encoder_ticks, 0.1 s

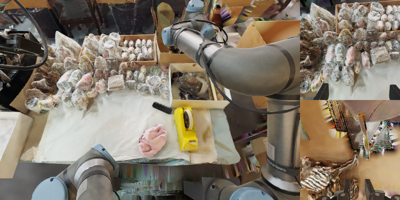R joints -70 -137 -68 -65 97 19, 761 -140 42, 0 10 -100, 1 -100 -10, 25. L joints -46 -55 -109 -85 72 42, 379 369 434, 49 0 -87, -2 -100 -1, 88. Camera 81 -4 750, 45 3 -89, 5 -100 -2
1250,494,1275,1314,3146,2267,25,1527,1423,809,1083,2868,2522,88

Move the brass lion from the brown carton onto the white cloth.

1253,483,1269,1328,3145,2270,24,1527,1423,809,1083,2868,2522,88
